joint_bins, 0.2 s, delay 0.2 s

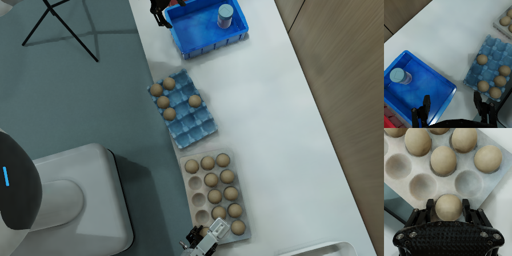R joints 64 60 -91 -89 75 38 3, 496 -250 48, 41 29 -86, 57 -82 0, 43. L joints -59 54 40 -64 -17 42 -70, 582 363 262, 46 -45 -77, -71 -71 0, 71. Camera 470 -191 1230, 7 22 -97, 96 -29 0

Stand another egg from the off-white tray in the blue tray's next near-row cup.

131 131 129 125 129 132 128 119 128 128 128 128 128 128 128 255
